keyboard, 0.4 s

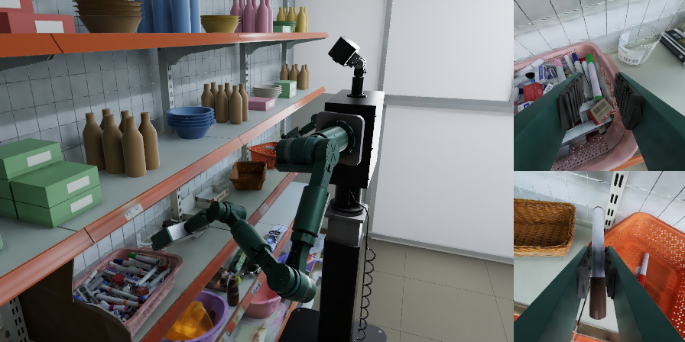R 119 640 2141, -78 60 18, 13 -13 98, 15. L -306 635 1056, -67 61 43, 61 12 78, 32. Camera 779, 0 34 94, 100 0 0

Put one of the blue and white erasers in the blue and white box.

R> d9 w23 k1 e4 x15 L> a9 r2 s22 i1 q5 l1 z5
